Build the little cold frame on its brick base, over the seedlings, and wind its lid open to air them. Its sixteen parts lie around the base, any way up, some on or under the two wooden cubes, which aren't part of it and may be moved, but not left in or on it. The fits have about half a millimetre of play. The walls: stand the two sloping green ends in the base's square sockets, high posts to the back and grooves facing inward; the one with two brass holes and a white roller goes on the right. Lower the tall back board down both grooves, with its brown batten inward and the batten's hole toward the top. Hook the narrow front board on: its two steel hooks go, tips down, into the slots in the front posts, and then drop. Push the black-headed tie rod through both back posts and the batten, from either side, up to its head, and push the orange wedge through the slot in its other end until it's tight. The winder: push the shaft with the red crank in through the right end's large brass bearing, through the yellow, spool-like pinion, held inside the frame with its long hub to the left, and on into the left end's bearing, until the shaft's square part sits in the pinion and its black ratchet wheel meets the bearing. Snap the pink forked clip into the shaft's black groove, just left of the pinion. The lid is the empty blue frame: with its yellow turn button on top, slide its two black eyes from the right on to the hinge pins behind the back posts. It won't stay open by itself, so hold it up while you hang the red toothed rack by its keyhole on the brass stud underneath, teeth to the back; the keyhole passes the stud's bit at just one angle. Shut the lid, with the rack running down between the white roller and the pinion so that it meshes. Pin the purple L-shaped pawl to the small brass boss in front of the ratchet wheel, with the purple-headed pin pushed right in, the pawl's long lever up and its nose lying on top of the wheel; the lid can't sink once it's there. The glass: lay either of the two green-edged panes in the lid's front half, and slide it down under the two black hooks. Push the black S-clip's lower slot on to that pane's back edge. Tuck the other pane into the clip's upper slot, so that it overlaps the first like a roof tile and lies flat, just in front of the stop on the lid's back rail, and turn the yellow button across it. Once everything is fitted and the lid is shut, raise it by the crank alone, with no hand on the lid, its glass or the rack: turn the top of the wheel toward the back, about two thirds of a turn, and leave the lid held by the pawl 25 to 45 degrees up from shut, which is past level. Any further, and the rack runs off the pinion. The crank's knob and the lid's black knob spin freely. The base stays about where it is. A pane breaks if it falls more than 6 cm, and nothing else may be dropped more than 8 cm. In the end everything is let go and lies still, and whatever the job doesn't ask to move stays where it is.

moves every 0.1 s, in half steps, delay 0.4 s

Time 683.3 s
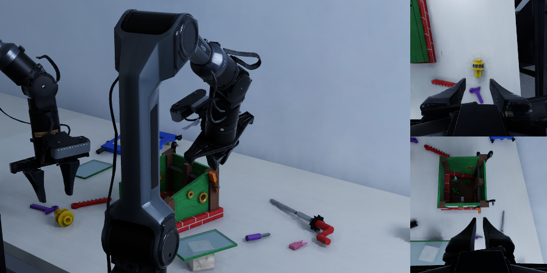C517 R506606552490585552572470562016 L425629559508598484420496440053

L504528492
L504520494
L502512494
L500508494
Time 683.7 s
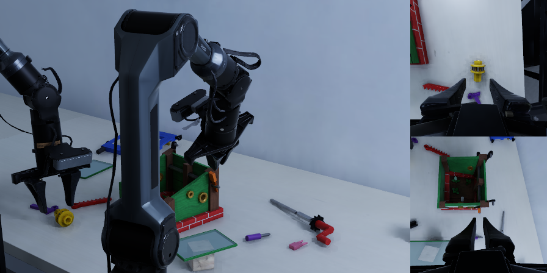C517 R506606552490585552572470562016 L425635559508598483421495439053

L498506496
L498504496
L498504496
L498504496
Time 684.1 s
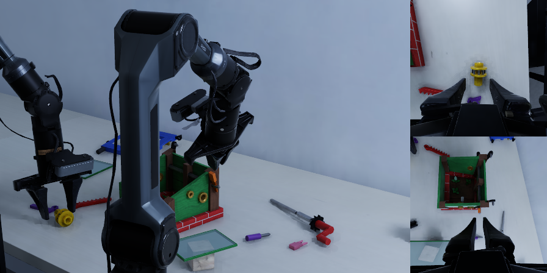C517 R506606552490585552572470562016 L426637559508598483421496439053

L500502496
hold
hold
L500500500500500500460
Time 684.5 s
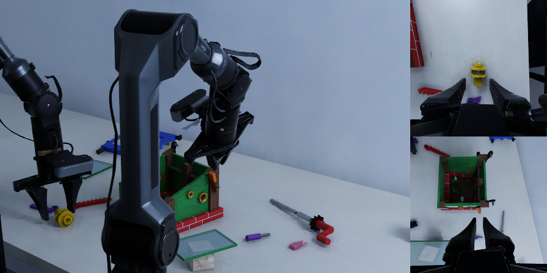C517 R506606552490585552572470562016 L426638558508598483421496439053

L498500500500500500460
L498500500500500500462
L500500500500500500481
L500500500500500500484
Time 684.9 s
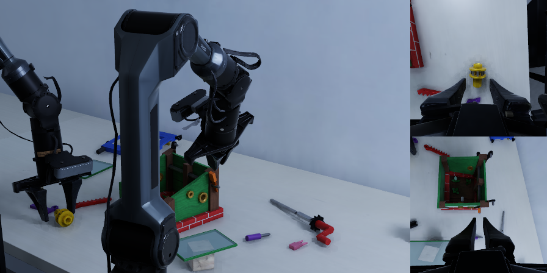C517 R506606552490585552572470562016 L426638558509598483421496439046

L500500500500500500484
R504500500500510504535 L498494500500500500484
R512500501500520510535 L498486500
R526502501499542522521 L498470502
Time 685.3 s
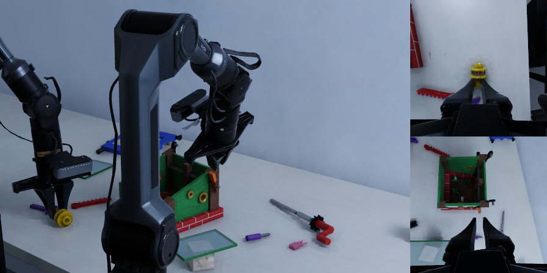C517 R506606552490585552572470562016 L426638558509598483421496439016

R538504504498560532500 L502456502
R550508504498580544500 L516438507504502498490
R558512505497594554500 L533428512506502494490
R562516503499600558500 L563422521513500487490
